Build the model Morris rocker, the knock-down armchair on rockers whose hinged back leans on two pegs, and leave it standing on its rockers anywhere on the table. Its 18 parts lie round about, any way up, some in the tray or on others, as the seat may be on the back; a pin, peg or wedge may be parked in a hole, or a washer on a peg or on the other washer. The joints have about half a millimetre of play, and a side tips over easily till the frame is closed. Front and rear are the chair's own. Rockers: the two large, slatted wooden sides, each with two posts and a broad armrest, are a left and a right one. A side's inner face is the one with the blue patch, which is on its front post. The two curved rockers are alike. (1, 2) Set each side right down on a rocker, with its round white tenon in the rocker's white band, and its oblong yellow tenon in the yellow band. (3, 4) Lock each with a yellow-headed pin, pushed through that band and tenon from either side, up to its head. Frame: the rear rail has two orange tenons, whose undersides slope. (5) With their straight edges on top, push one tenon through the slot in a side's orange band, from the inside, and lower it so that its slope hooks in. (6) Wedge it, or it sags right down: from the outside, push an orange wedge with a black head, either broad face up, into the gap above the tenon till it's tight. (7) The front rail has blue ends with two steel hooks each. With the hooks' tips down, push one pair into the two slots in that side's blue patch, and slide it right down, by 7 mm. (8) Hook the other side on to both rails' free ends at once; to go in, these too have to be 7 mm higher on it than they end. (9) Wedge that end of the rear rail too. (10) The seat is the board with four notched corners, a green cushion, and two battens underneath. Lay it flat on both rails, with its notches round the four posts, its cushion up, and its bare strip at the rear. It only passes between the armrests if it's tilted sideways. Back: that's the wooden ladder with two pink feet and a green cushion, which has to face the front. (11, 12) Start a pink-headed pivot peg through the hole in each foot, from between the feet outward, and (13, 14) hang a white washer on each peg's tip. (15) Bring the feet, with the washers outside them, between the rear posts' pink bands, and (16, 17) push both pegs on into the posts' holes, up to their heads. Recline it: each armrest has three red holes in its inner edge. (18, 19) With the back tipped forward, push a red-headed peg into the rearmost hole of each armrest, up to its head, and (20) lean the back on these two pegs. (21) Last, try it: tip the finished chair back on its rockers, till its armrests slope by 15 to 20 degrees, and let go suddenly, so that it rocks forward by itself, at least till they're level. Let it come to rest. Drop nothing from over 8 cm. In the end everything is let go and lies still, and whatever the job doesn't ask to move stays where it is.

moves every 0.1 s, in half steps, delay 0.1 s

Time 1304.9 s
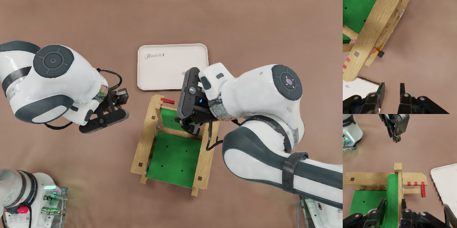C570 R503684318447584509521503598027e626594243 L452695321508598516404512474035e346593257

R480518544450494514490 L487508414520530504537
R478520544448494514490 L495510414522530504526
R476518530454494512490 L496510428518524504515
R478524540452494514490 L507512422518522504500
R478532546448494514490 L515514422520522504500
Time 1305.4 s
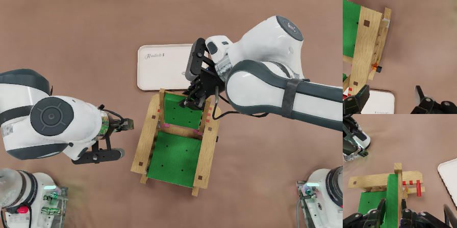C570 R505685328443582490520525595027e623590259 L453696307507596526400509496073e340596253

R478530538454496514490 L512512434516516504500
R476534540452496514490 L522516432516516504500
R476538540452496514490 L532522432516518506500
R474534528458496514490 L528524444512514506500
R474534526460496514490 L538528446510512506500
